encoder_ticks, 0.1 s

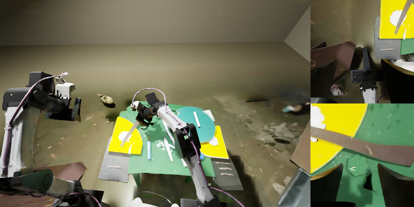R joints 32 144 126 -42 -31 -43, 456 54 61, 9 67 -74, 99 -11 2, 68. L joints 10 86 112 -88 5 11, 275 349 324, 47 -1 -88, -3 -100 0, 87. Camera -66 -61 884, 64 4 -77, 8 -100 1
2409,3683,3485,1569,1690,1555,68,2165,3026,3317,1044,2111,2170,87

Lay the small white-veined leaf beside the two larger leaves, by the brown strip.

2411,3700,3452,1591,1699,1566,68,2165,3026,3317,1044,2111,2170,87
